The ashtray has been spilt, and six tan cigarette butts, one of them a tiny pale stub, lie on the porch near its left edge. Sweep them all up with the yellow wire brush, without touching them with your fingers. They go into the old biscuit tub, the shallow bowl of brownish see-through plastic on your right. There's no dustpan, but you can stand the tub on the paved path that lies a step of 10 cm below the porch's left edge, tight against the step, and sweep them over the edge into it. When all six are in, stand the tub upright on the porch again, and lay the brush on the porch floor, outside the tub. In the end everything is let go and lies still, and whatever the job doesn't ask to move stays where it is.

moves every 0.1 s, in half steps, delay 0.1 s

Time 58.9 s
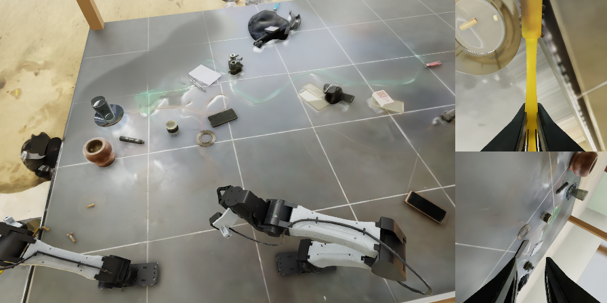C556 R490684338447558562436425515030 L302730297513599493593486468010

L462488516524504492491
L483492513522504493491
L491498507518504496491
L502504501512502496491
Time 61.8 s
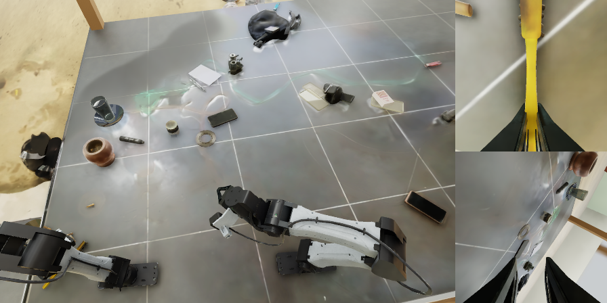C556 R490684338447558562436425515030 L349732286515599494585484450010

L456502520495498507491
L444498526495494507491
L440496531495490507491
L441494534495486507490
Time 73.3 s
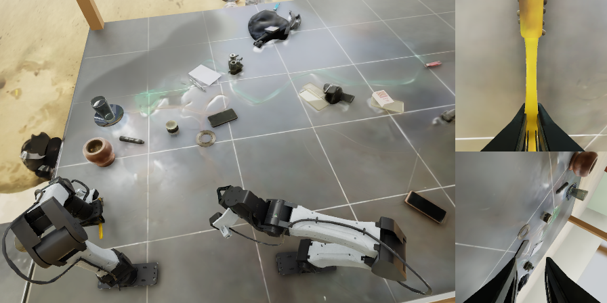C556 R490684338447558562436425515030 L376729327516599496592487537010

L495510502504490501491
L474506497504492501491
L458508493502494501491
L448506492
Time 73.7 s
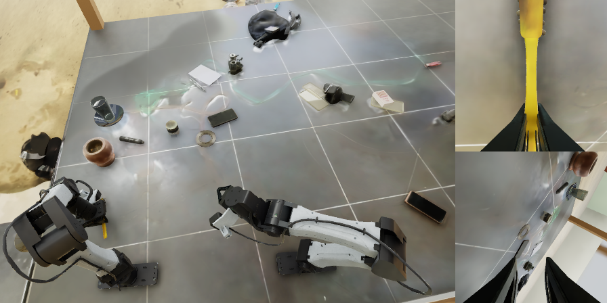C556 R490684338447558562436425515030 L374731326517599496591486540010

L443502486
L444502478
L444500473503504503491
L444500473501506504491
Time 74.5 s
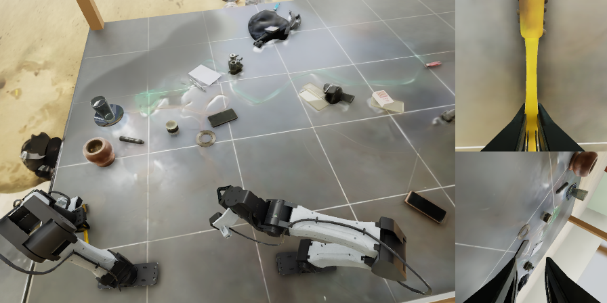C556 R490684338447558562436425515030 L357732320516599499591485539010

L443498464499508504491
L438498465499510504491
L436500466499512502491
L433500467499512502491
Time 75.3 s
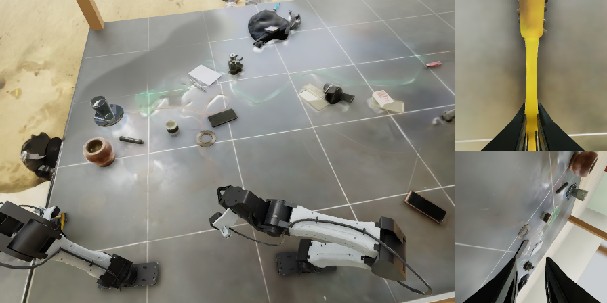C556 R490684338447558562436425515030 L336732310516599499593485533010

L446500472
L468492484
L477486494
L488486498
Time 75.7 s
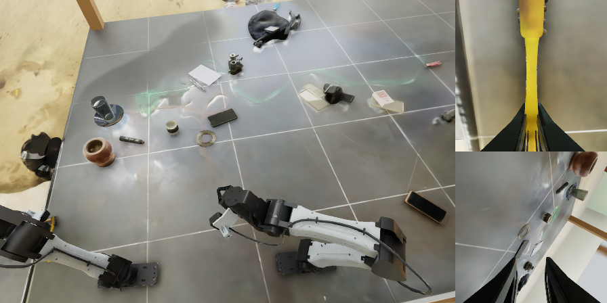C556 R490684338447558562436425515030 L330731308516599498594485531010

L491492497
L498498495
L498498495
L498498495
L497498497
L497498497
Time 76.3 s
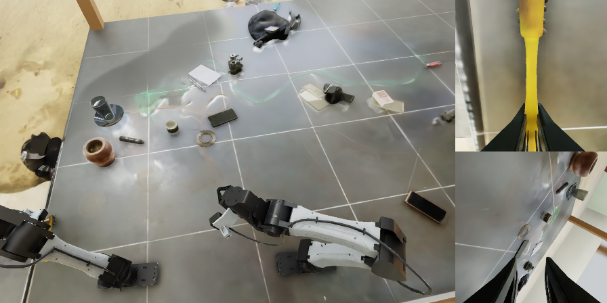C556 R490684338447558562436425515030 L329730308516599498594486531010

L497498497
hold
hold
L505488504498498499491
L514476509498496499491
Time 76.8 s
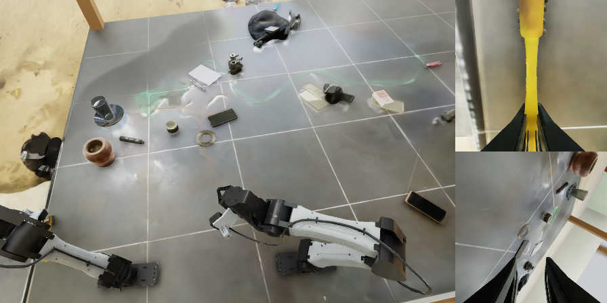C556 R490684338447558562436425515030 L329730308516599497594486531010

L526486529496488499491
L536496547493482502491
L534502546493482502491
L529508536496482501491
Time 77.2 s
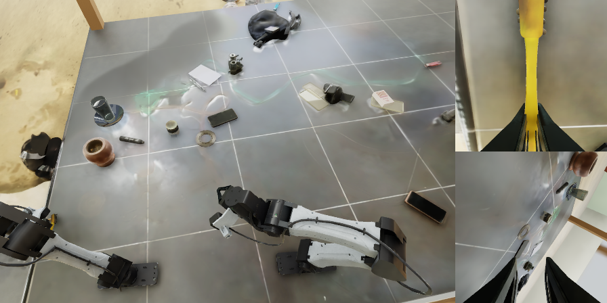C556 R490684338447558562436425515030 L332730311518598495592485535010

L507512509497484501491
L490516492498488499491
L475516480498494499491
L461514473
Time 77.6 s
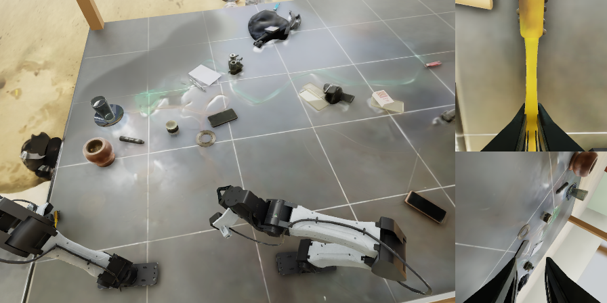C556 R490684338447558562436425515030 L332731313519598494590485541010

L453508472
L453508472
L456506474
L456506474
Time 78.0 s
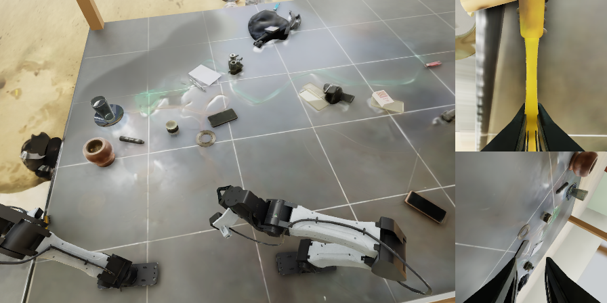C556 R490684338447558562436425515030 L324731309517598495589486543010

L449500471502504501491
L440496465504504501491
L444482467508504503491
L451474471509506503491
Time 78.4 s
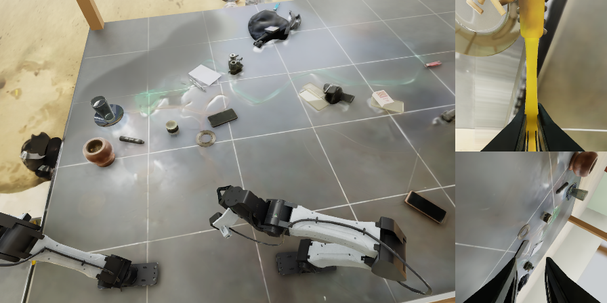C556 R490684338447558562436425515030 L315730304517599496589487543010

L490476486511520506491
L525486501513532511491
L572492511514548514491
L594480517517558519491
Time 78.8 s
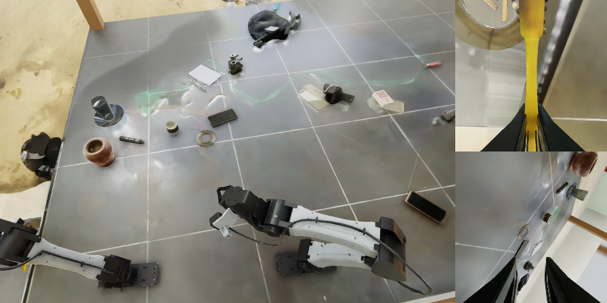C556 R490684338447558562436425515030 L316730299513599498594488533010

L586484521517552519491
L574502525516544514491
L557524525513530505491
L548534520513518500491
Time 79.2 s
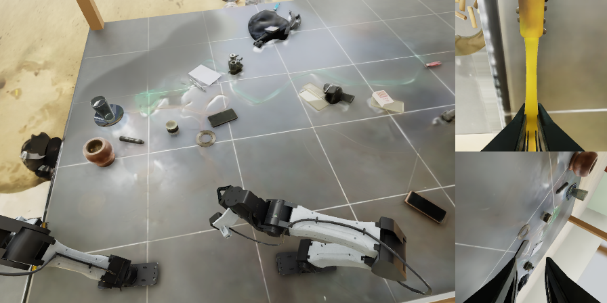C556 R490684338447558562436425515030 L326730299505600502599495512010

L529518519510512502491
L522502516508508501491
L515492516508506503491
L515492516508504503491
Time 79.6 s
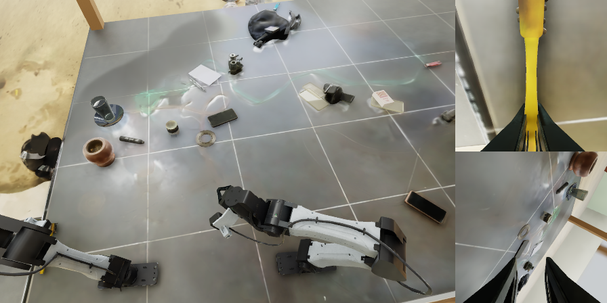C556 R490684338447558562436425515030 L328734300505600503599494509010

L514492516508504503491
L514492516508504503491
L510494514506504502491
L505496510
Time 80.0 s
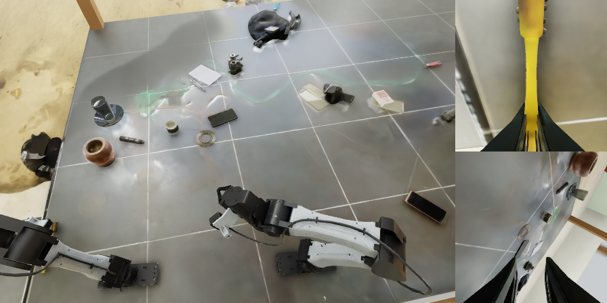C556 R490684338447558562436425515030 L330733301505600505600495508010

L502498505
hold
hold
hold
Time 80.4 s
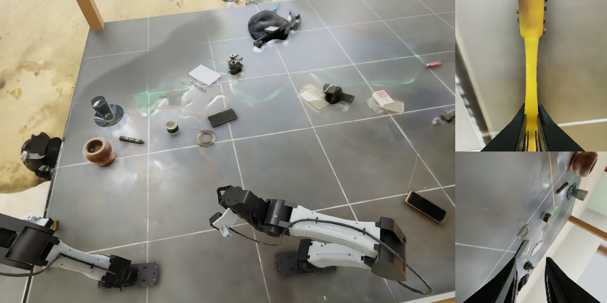C556 R490684338447558562436425515030 L330733302505600506600495507010

hold
L498500499500500500531
L498500499500500500531
L500500500500500500521
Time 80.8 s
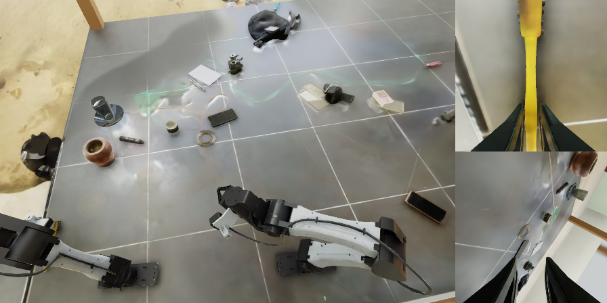C556 R490684338447558562436425515030 L330733302505600506600495507039

hold
hold
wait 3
L498474499
L498448499
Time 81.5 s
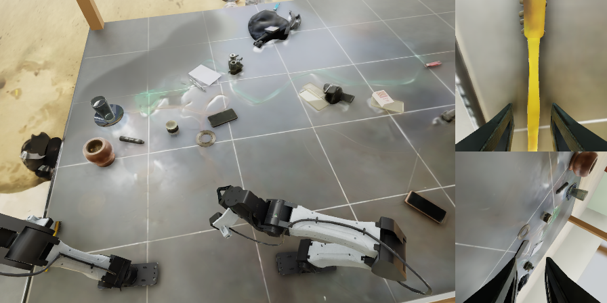C556 R490684338447558562436425515030 L330732302505600506600495507040

L481422499504484499500
L455404501511470500500
L434426500517444494500
L422456493522424487500
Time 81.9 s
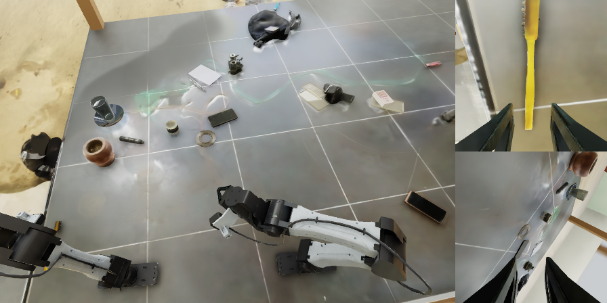C556 R490684338447558562436425515030 L327719303506599510599492515040

L421492488524412475500
L429516491527408467500
L428518493528404465500
L427512495529402466500
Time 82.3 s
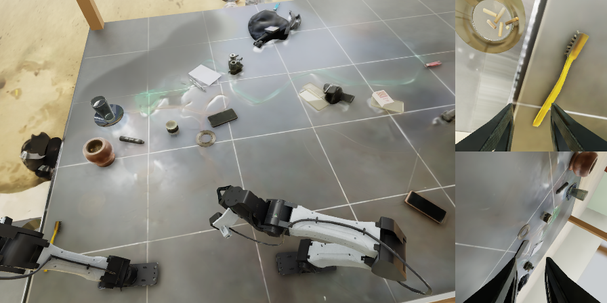C556 R490684338447558562436425515030 L316717301508597524585481549040

L425512494529402466500
L427518495529402466500
L432532494530402464500
L434544493533402463500
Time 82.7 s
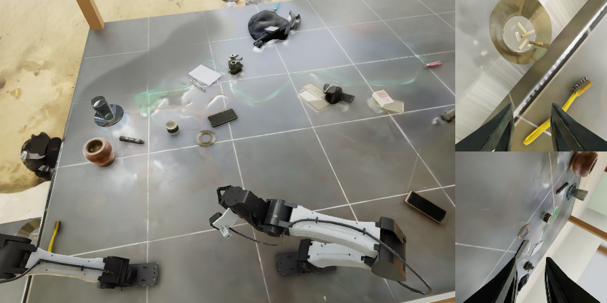C556 R490684338447558562436425515030 L304718300505591542546461580040

L444574495530408464500
L457598495528416465500
L488612498524434464500
L513622498520448463500
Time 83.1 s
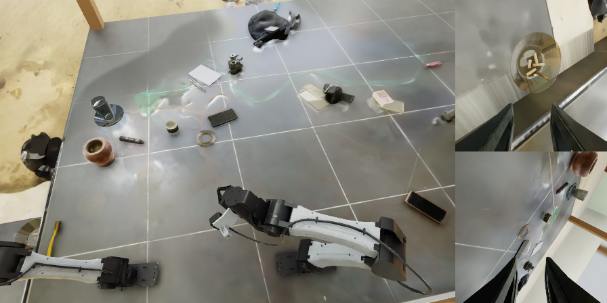C556 R490684338447558562436425515030 L293727299491584553510448585040

L518606496514462467500
L517586494512470472500
L514560490508478479500
L512546490504486482500
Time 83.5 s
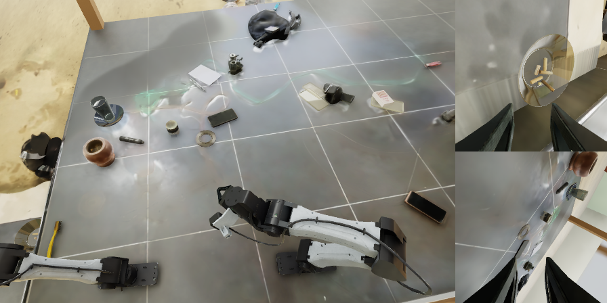C556 R490684338447558562436425515030 L294737300490582556494443582040

L512538490504490484500
L510536489503492486500
L510536489502494488500
L509536488502494488500
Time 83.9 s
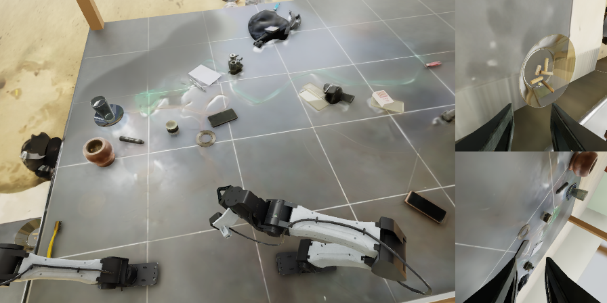C556 R490684338447558562436425515030 L295738300490582557491442581040

L508532490502494490500
L505518493500496494500
L501504498
hold
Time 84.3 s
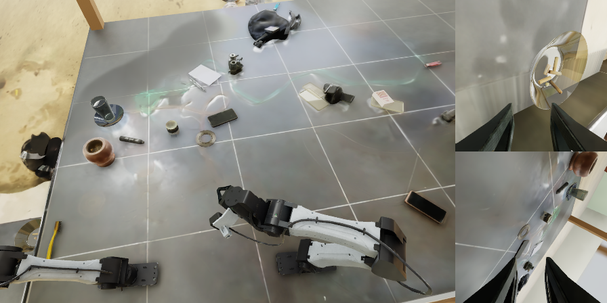C556 R490684338447558562436425515030 L296742299493582557486442581040

hold
L496516511
L494532521
L495546532
L500554540
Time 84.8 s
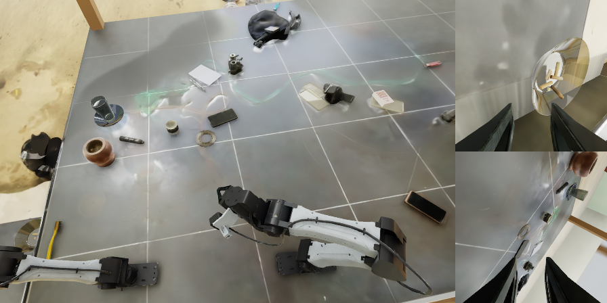C556 R490684338447558562436425515030 L294745299490582557486442580040

L504546542
L507540539
L506522524
L505512515
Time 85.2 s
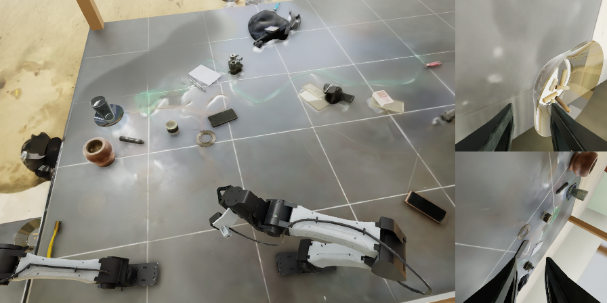C556 R490684338447558562436425515030 L293752304491581557485442580040

L505506510
L505506510
L505506508
L505506508
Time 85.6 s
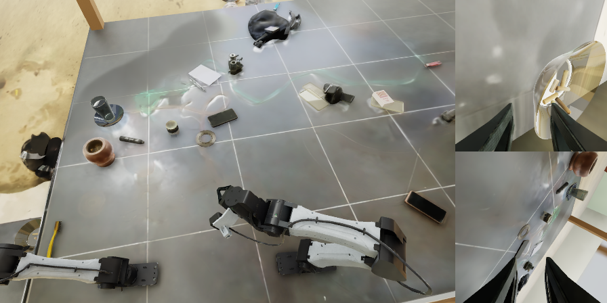C556 R490684338447558562436425515030 L293752304491581557485442580040

L505506508
L504506506
L502504501
hold
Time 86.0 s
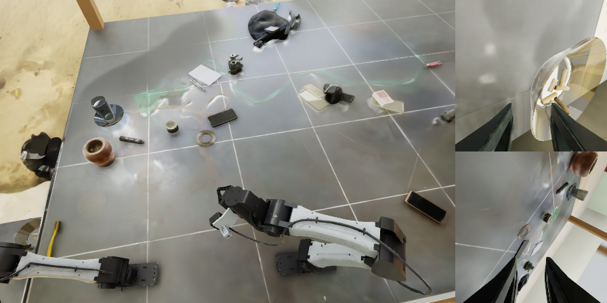C556 R490684338447558562436425515030 L294752306492582557486442580040

hold
hold
hold
L500500500500500500460
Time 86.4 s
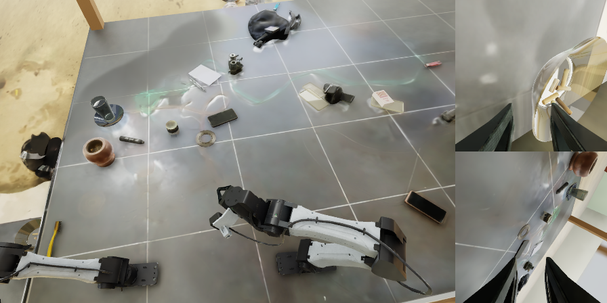C556 R490684338447558562436425515030 L294752305492582557485443581040

L500500500500500500460
L500500500500500500486
hold
hold
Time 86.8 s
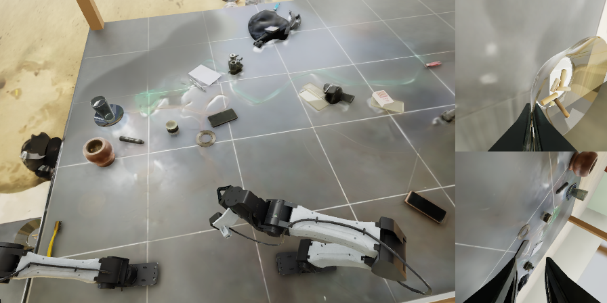C556 R490684338447558562436425515030 L294752305492582557486443581004

hold
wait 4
L488482498
L476464496
L470424495
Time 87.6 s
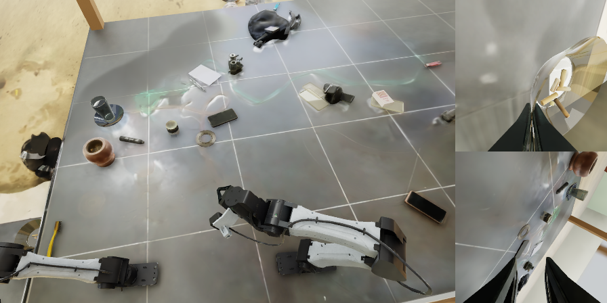C556 R490684338447558562436425515030 L294752305493582557485443581004

L467390498502502507497
L465346502504502512497
L463308503504502518497
L479290510504506523497
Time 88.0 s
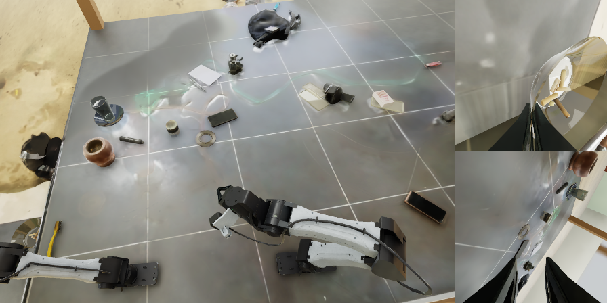C556 R490684338447558562436425515030 L295741305502583555479446582004

L495288513505510527497
L543338522507522528497
L587388530508530524497
L633432538508538518497
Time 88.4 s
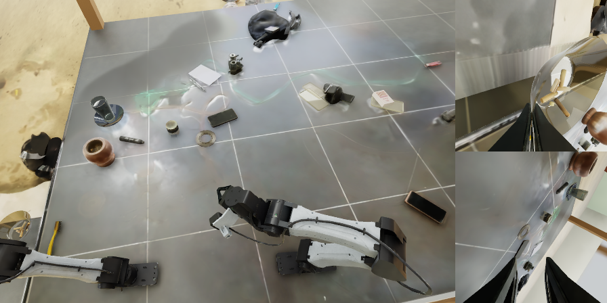C556 R490684338447558562436425515030 L302720305501583555487446583004

L649458546508542513497
L649464546509544516497
L644464544510544519497
L630464541510540519497
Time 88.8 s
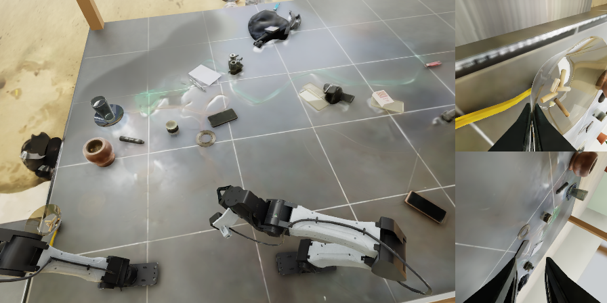C556 R490684338447558562436425515030 L330719311514583554503445583004

L618470539511538517497
L593484532511530517497
L576498525510526514497
L546516519510516512497
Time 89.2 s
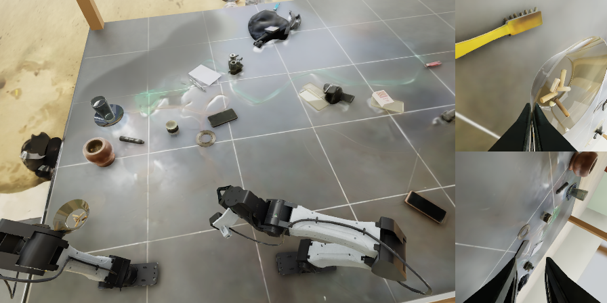C556 R490684338447558562436425515030 L347720315521583552517444581004

L524528515509510510497
L509528512509506510497
L504526512508504507497
L502514511508504503497
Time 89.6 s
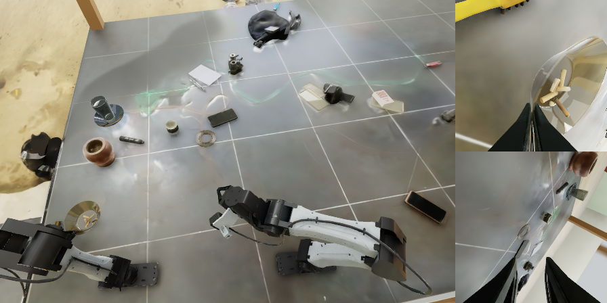C556 R490684338447558562436425515030 L351727316519583552524444579004

L505502510506504500497
L504500506
L505500504
L503500503
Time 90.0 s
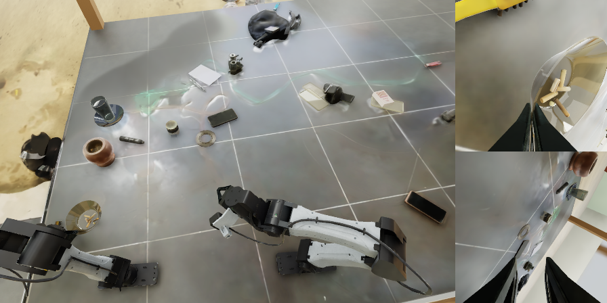C556 R490684338447558562436425515030 L351728317520582554525443578004

L505500504
L503500503
L503500503
hold
hold
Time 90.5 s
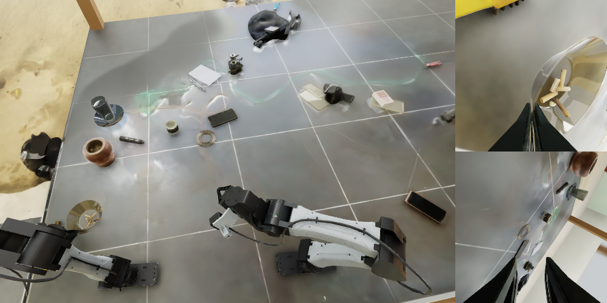C556 R490684338447558562436425515030 L352728317520582554525442577004

L500500500500500500537
L500500500500500500537
L498498499500500500522
L496496501
L496496501
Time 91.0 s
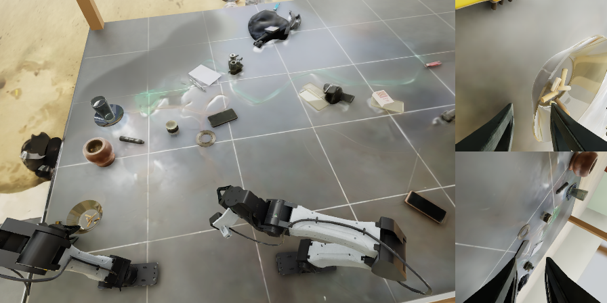C556 R490684338447558562436425515030 L352728317521581554525442577039

L496496501
L496496501
L496496501
L490474486
L485452471
L474416461502500507500
L461392454502498513500
L465386468502500518500
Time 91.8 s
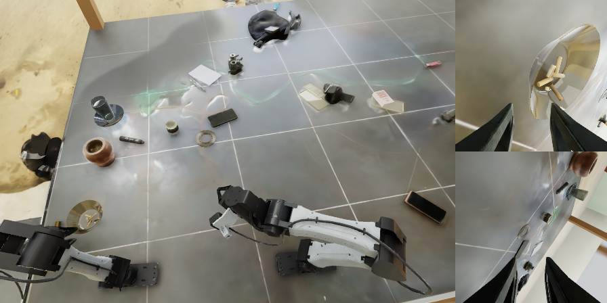C556 R490684338447558562436425515030 L353719312527580554521441578039

L470390483503502520500
L479412492502502518500
L483428494502500513500
L485452495500498511500
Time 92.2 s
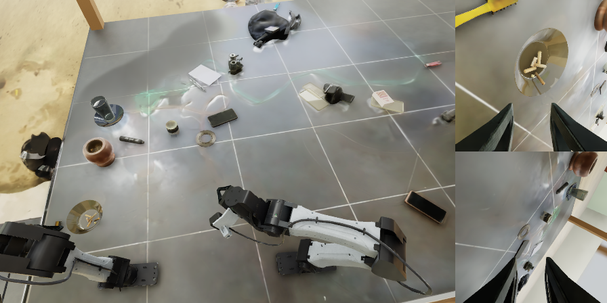C556 R490684338447558562436425515030 L350706311524580554524441577039

L488468493500498511500
L490476492500496511500
L492478493501496509500
L492478493501496509500
L492478493501498509500
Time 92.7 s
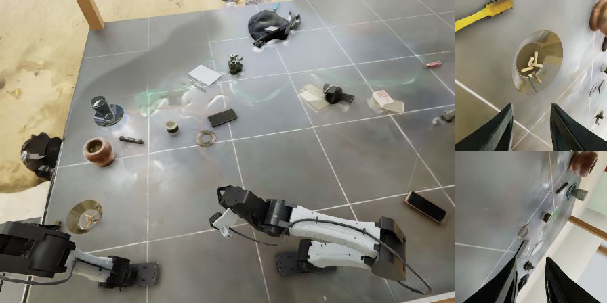C556 R490684338447558562436425515030 L350704311523581554525441577039

L493480495499498508500
L494488498
L498496499
hold
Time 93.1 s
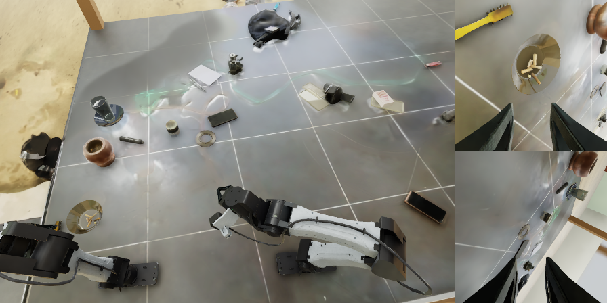C556 R490684338447558562436425515030 L349702311520581555527442577039

hold
hold
hold
hold
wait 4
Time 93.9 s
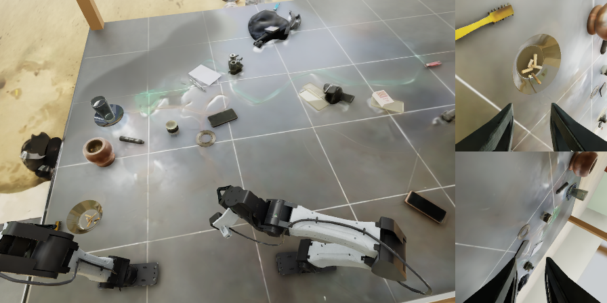C556 R490684338447558562436425515030 L349702310520582554526442577039

hold
hold
hold
hold
